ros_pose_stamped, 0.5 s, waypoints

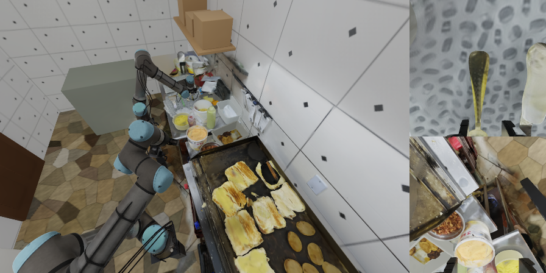R 187 -146 550, 26 42 -87, -85 53 0, 65. L 534 790 129, 9 47 -88, -100 4 -8, 37. Camera 203 -687 1232, 20 59 -78, 95 -32 0
right_pose: {position: {x: 0.1868, y: -0.1456, z: 0.5505}, orientation: {x: -0.469, y: 0.845, z: 0.127, w: 0.223}}
right_gripper: {position: 0.0653}
left_pose: {position: {x: 0.5340, y: 0.7903, z: 0.1290}, orientation: {x: -0.677, y: 0.694, z: 0.141, w: 0.201}}
left_gripper: {position: 0.0375}

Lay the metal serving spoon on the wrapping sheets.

right_pose: {position: {x: 0.1869, y: -0.1455, z: 0.5504}, orientation: {x: -0.469, y: 0.845, z: 0.127, w: 0.223}}
left_pose: {position: {x: 0.4558, y: 0.7637, z: 0.2370}, orientation: {x: -0.677, y: 0.694, z: 0.141, w: 0.203}}
left_gripper: {position: 0.0372}
